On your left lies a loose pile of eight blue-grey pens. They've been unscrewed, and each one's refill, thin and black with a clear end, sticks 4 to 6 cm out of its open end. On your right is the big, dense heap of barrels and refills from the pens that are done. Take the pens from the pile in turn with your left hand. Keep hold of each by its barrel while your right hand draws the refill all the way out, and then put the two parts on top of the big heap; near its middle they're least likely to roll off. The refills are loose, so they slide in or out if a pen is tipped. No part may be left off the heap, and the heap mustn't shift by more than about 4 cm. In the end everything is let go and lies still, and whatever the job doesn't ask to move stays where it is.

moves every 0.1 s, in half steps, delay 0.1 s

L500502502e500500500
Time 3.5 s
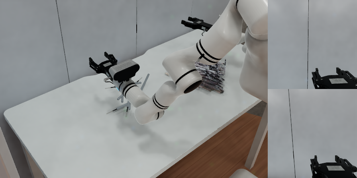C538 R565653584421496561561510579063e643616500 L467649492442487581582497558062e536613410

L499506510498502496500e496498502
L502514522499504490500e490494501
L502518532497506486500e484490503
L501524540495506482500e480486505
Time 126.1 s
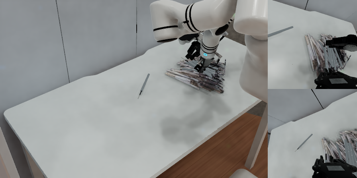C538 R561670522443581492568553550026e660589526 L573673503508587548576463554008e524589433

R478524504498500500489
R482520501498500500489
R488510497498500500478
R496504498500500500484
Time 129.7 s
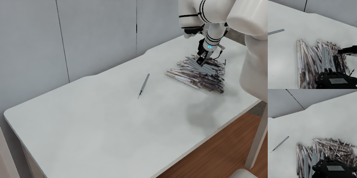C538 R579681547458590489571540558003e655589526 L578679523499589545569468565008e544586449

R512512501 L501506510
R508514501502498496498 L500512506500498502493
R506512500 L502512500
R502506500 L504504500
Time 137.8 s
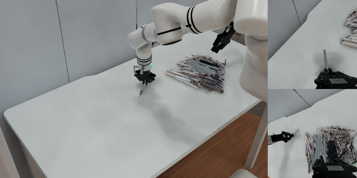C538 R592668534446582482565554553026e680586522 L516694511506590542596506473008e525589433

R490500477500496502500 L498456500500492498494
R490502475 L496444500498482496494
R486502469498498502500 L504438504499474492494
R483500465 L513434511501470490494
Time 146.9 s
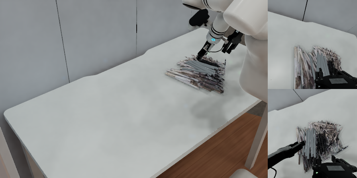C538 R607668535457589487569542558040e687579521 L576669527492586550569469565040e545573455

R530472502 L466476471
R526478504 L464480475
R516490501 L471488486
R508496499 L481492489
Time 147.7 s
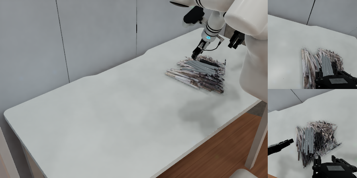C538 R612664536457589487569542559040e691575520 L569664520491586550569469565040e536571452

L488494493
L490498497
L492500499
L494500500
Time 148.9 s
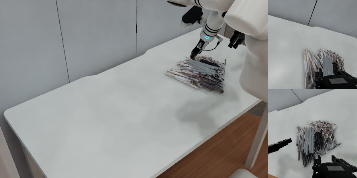C538 R612664536457589487570542558040e691574520 L568664519491586550569469565040e535570451

hold
hold
hold
hold
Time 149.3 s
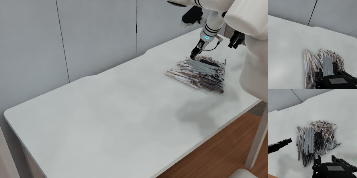C538 R612664536457589487570542558040e691574520 L568664519491586550569469565040e535570451

done
